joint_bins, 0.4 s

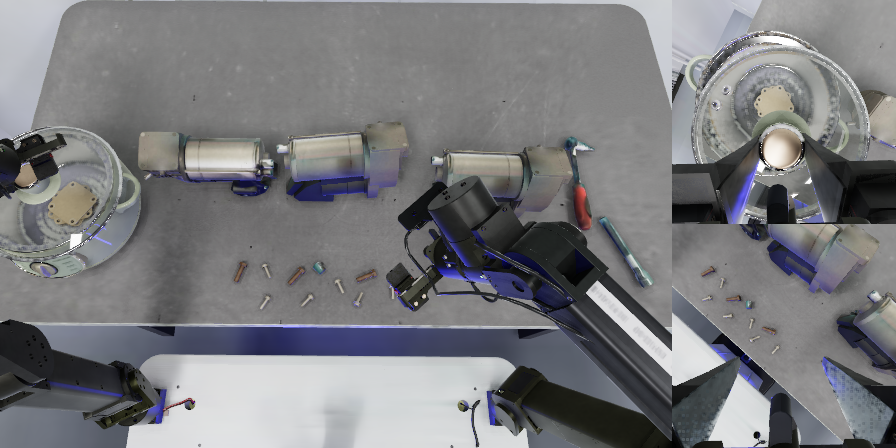R joints 42 67 71 -68 2 -1, 203 -137 225, 31 27 -91, 66 -75 0, 88. L joints 27 92 93 -72 0 -3, 320 449 222, 27 14 -95, 47 -88 0, 45. Camera 9 -13 861, 35 0 -94, 0 -100 0

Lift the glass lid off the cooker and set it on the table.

128 128 128 128 128 128 255 103 92 102 118 119 106 57
